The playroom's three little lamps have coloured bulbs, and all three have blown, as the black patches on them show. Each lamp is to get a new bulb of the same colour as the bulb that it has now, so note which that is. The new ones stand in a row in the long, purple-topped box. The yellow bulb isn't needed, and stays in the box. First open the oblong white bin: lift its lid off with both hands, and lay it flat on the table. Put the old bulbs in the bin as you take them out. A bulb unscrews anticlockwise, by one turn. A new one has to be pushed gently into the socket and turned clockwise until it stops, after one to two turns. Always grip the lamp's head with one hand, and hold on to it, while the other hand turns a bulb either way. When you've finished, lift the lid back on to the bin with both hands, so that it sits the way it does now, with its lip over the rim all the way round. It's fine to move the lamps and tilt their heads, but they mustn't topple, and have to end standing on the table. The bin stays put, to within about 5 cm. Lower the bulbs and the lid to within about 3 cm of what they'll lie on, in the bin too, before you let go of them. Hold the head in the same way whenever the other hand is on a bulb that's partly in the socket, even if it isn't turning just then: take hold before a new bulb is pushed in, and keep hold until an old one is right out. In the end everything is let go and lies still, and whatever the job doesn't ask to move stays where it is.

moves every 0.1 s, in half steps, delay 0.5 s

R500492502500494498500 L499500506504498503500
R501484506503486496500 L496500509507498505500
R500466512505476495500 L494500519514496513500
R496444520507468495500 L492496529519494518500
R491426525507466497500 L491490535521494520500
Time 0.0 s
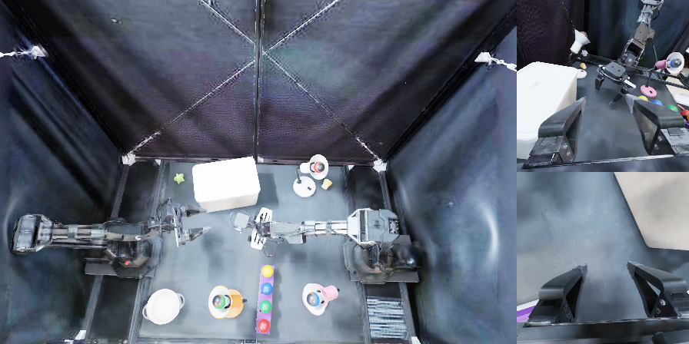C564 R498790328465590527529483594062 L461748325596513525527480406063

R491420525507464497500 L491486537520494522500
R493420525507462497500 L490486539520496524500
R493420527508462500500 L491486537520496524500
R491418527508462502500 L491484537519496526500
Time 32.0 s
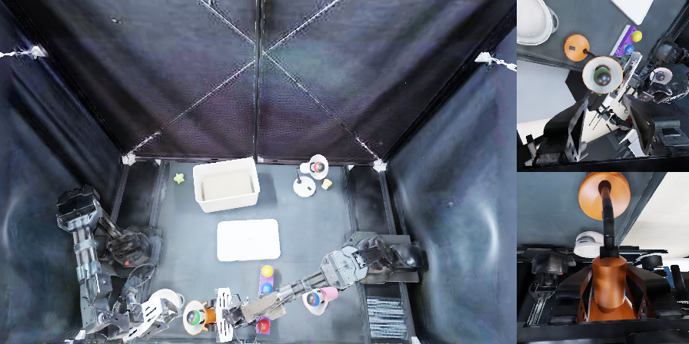C564 R459772249435576495509501400035 L443736247555583505572450548055

L513516498502502498500
L523532498506506499500
L531544500510506500500
L535548501508506500500
L535548501508506500500
L524532501506504499500
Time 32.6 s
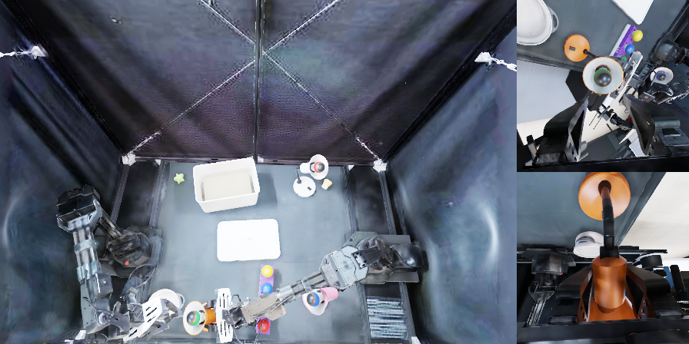C564 R459772249435576495509501400035 L443736247555583504572450547055

L522528502
L520528502
L518524501
L516522503
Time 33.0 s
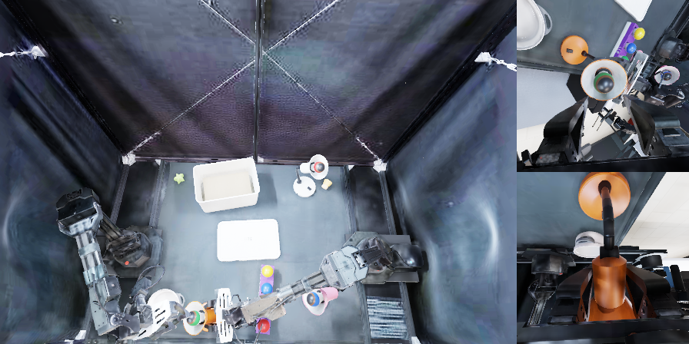C564 R459772249435576495509501400035 L448743247555583506574448542055

L514520503
L513518505
L513516505
L510512502
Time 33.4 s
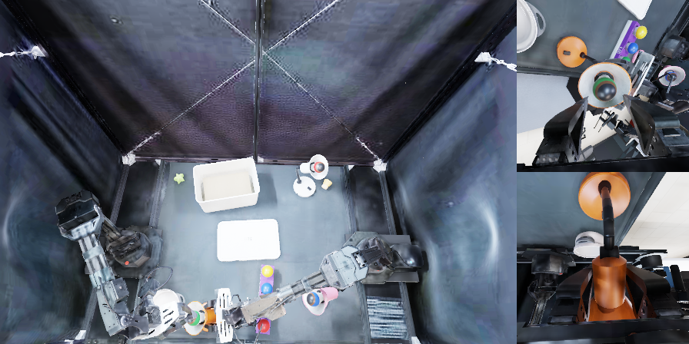C564 R459772249435576495509501400035 L452748247556583506574447541055

L510512502
L510514502
L509512504
L507506505
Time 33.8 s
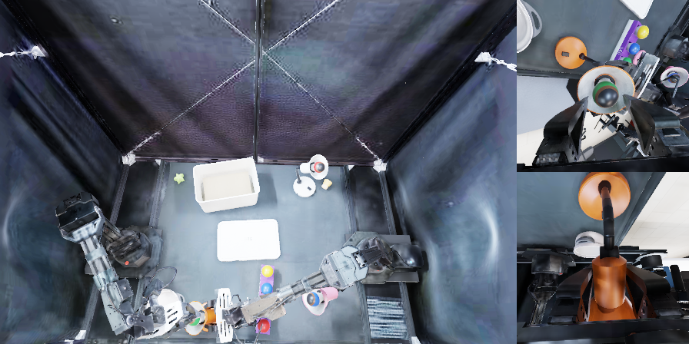C564 R459772249435576495509501400035 L454751247556583506574447541055

L504502503
L504502503
L504502503
L504502503
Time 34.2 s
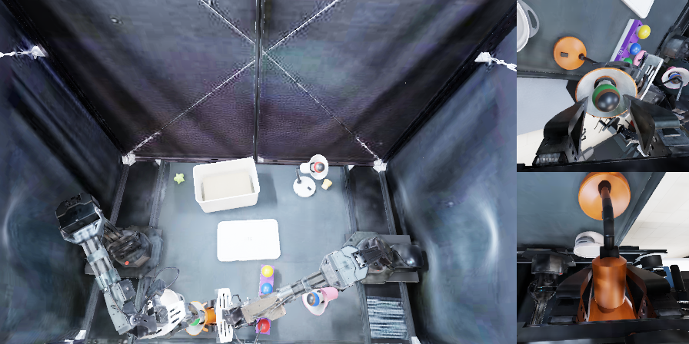C564 R459772249435576495509501400035 L455753247556583506574447540055

hold
hold
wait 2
L500500500502502500460
L500500500500502500460
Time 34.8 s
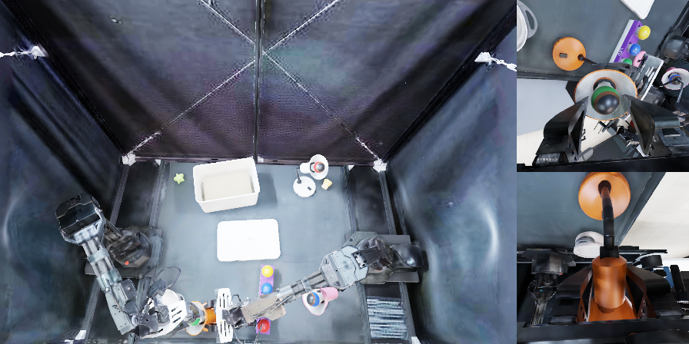C564 R459772249435576495509501400035 L456754247556583507574447541055

L500500500500500500460
L500500500500500500462
L500500500500500500462
L500500500500500500462
L500500500474460497490
L500500500446422494490
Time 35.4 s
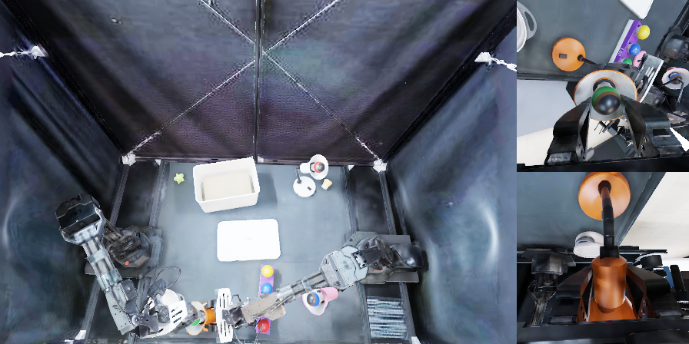C564 R459772249435576495509501400035 L456754247556583507575446540040

L498500498432402491490
L498500498431398491490
L498500500432398493490
L496500497430398493490
L498500498430398493490
